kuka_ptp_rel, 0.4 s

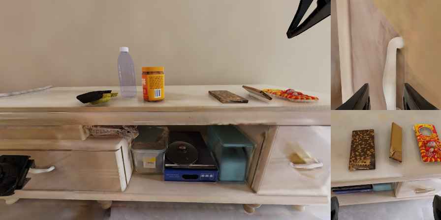R joints -14 56 64 -44 -8 -6, 297 -269 168, 81 -6 -59, -7 -100 0, 97. L joints 40 136 45 48 12 -63, 362 480 -224, 69 31 -66, 69 0 73, 35. Camera 54 -6 105, 95 3 -32, 3 -100 -2

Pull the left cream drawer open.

R: GRIP(97.5)
L: PTP_REL {A1 -0.27, A2 1.37, A3 1.75, A4 -0.34, A5 -0.18, A6 -0.17}
L: GRIP(33.9)
